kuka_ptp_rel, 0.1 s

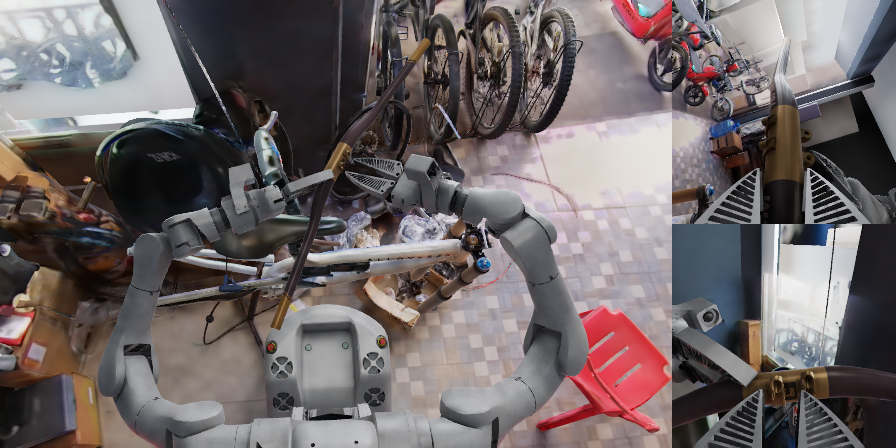R joints -48 -57 -1 -122 68 -63 29, 564 -64 1534, 51 80 -33, 85 -53 5, 28. L joints 58 47 12 -107 -148 47 23, 560 5 1508, 42 -91 -5, -26 -17 95, 35. Camera 18 7 2434, 42 -2 -91, -3 -100 1

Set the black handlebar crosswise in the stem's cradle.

R: PTP_REL {A1 -2.93, A2 1.75, A3 3.23, A4 -0.36, A5 4.17, A6 -0.80, A7 -3.67}
R: GRIP(27.6)
L: PTP_REL {A1 1.44, A2 -0.66, A3 -0.70, A4 -1.70, A5 0.19, A6 -2.28, A7 0.01}
L: GRIP(0.0)
